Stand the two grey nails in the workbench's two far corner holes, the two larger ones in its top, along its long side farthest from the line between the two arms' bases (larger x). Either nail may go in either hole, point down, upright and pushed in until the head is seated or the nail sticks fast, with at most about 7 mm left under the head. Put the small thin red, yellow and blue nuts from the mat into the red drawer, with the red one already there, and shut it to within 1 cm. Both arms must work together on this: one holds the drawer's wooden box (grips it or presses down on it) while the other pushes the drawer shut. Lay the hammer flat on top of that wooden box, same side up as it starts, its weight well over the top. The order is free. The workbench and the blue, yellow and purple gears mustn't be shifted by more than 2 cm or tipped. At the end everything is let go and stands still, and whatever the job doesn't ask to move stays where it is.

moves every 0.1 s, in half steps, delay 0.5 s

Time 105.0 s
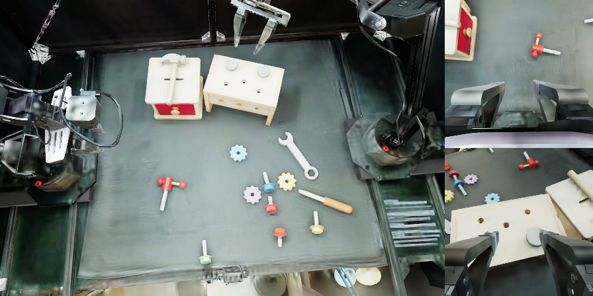C571 R510658370463559428589501455047 L427652305542591502493501600036

hold
hold
hold
hold
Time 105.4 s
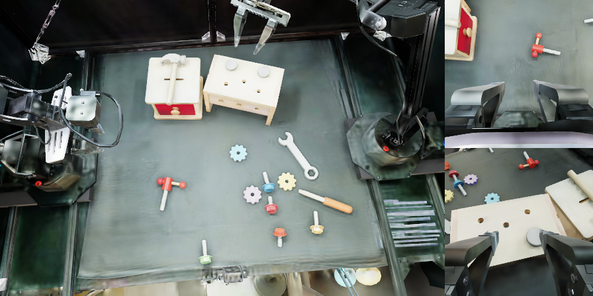C571 R510658371463559428589501455047 L427652305542591502493501600036

done
